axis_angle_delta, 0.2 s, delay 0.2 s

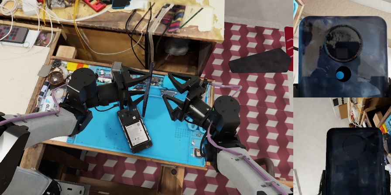R 336 -56 200, 59 79 -15, -31 5 -95, 90. L 339 14 185, 46 -88 -15, 31 0 95, 76. Camera 53 -37 798, 37 6 -93, 16 -99 0

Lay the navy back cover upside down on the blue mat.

right position: 0.0 0.0 -0.1; rotation: -0.77 -0.60 0.19 0.3
left position: 0.1 0.1 0.3; rotation: 0.36 -0.92 0.15 0.6; gripper: 7.2
